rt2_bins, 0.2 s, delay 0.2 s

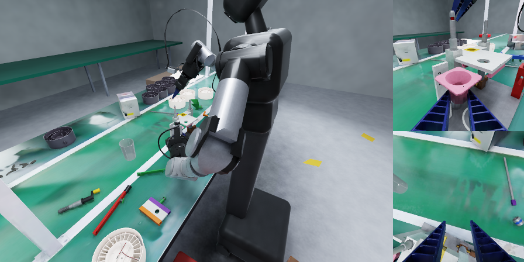R 419 8 246, 57 22 -79, 28 -96 -6, 40. L 290 165 128, 60 -80 1, -80 -60 1, 26. Camera -163 769 644, 41 -72 -56, -87 -50 0

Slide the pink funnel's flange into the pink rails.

0 114 138 126 135 143 137 154 128 127 128 127 127 128 255
